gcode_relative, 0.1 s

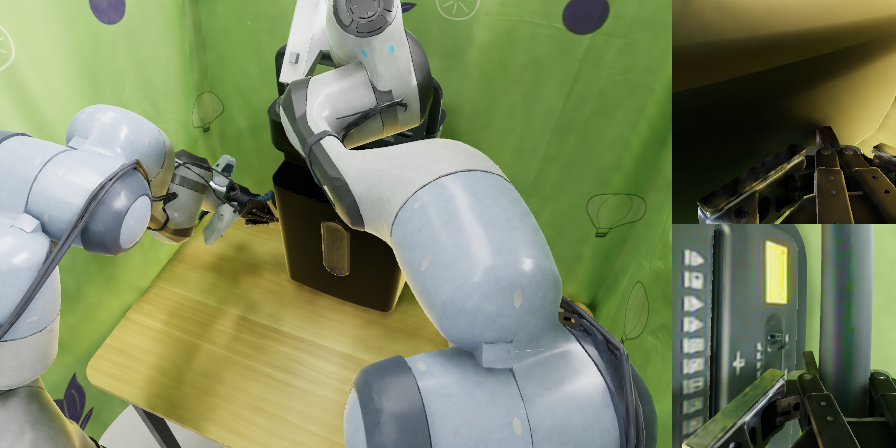R 666 67 558, 72 29 -63, 65 4 76, 27. L 641 223 138, 39 -73 -56, -11 57 -81, 0. Camera -84 -211 1001, 64 27 -72, 39 -92 0

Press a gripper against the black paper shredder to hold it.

T1 G91 G1 X-1.4 Y-11.1 Z0.4 A-0.1 B-0.1 C-0.1 S0.2
T2 G91 G1 X1.3 Y-1.8 Z-1.0 A-0.3 B0.3 C0.0 S0.5
